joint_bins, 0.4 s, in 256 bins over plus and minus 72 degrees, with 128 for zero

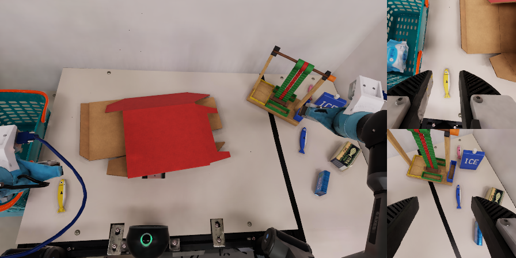R joints -29 65 -63 4 53 -7, 293 -418 230, 58 -24 -78, -36 -93 2, 83. L joints -1 46 -42 1 62 -6, 195 291 152, 46 1 -89, 9 -99 4, 37. Camera 2 -1 711, 47 -12 -88, -5 -99 10

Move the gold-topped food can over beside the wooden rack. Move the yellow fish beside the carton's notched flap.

102 151 132 132 113 121 222 123 132 144 131 125 120 99
